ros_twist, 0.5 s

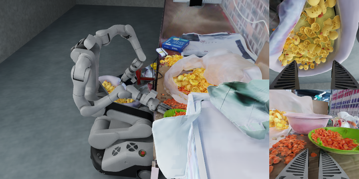R 596 -195 34, 92 -27 -29, -26 -96 5, 31. L 112 420 -176, -57 11 -82, -20 -98 0, 103. Camera 468 -1489 1102, -9 82 -56, 99 10 0

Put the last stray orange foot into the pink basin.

right_twist: {linear: {x: 0.000, y: 0.000, z: 0.000}, angular: {x: 0.02, y: 0.01, z: 0.00}}
right_gripper: {position: 0.026}
left_twist: {linear: {x: 0.000, y: 0.000, z: 0.001}, angular: {x: 0.00, y: 0.00, z: 0.00}}
left_gripper: {position: 0.103}
